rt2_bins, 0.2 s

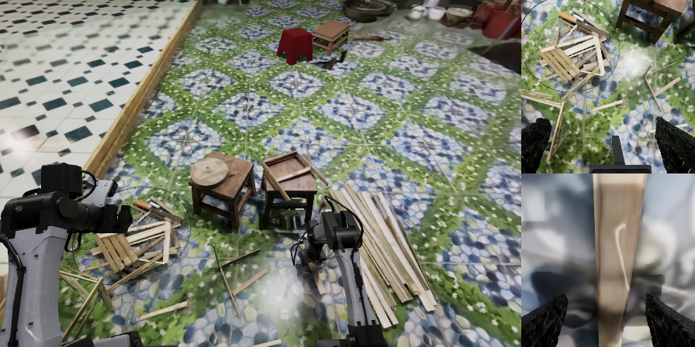R 389 -290 23, -4 0 -100, 25 -97 -1, 70. L 278 356 599, 47 1 -88, -2 -100 -2, 94. Camera -86 -13 1187, 67 -4 -74, -3 -100 2

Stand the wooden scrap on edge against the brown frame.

0 128 128 125 127 129 128 66 128 128 128 128 128 128 0
